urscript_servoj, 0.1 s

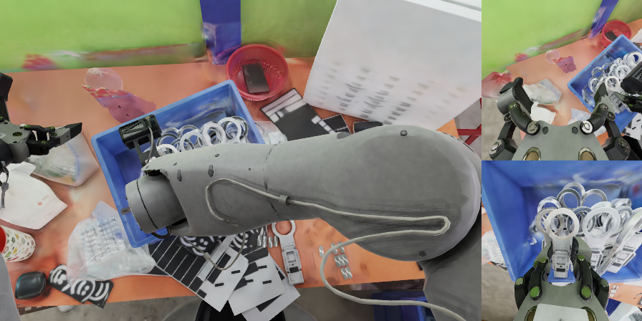R joints 10 -111 -44 -72 67 42 4, 394 156 151, 40 19 -90, 44 -90 1, 35. L joints 83 -84 -117 -116 62 -35 -70, 457 356 292, 78 -20 -60, -26 -96 -3, 121. Camera 198 13 851, 30 0 -95, 1 -100 0
servoj([0.1798, -1.9288, -0.7765, -1.2621, 1.1709, 0.7289, 0.0703]) # right
rq_move(181) # right
servoj([1.4470, -1.4602, -2.0457, -2.0306, 1.0835, -0.6080, -1.2131]) # left
rq_move(0) # left

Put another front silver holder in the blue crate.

servoj([0.1622, -1.9320, -0.7845, -1.2484, 1.1658, 0.7260, 0.0650]) # right
rq_move(212) # right
